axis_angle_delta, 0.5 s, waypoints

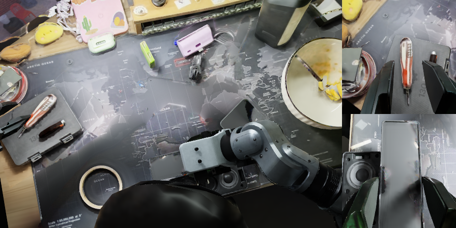R 158 -17 72, -23 58 -78, 94 35 -2, 46. L 206 321 98, 58 -42 -69, -58 -81 0, 31. Camera 120 16 727, 19 2 -98, 13 -99 0

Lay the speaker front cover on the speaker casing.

right position: -4.3 -4.9 -0.3; rotation: 0.61 0.18 0.77 1.4; gripper: 3.5
left position: 0.0 0.0 0.0; gripper: 3.2
